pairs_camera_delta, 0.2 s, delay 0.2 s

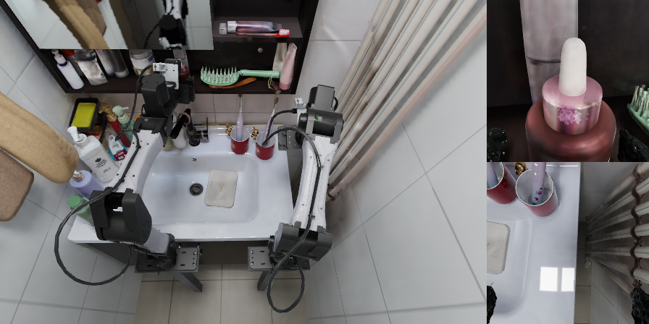R 166 -64 768, -2 6 100, 100 -3 2, 94. L -201 -271 812, 15 -75 64, 99 13 -7, 76. Camera 917, 2 -54 -84

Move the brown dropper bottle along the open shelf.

R: position x=+0 y=+0 z=+0 | L: position x=+1 y=-3 z=+4 rotation rx=+0.0 ry=-0.4 rz=-0.4 grip=+1
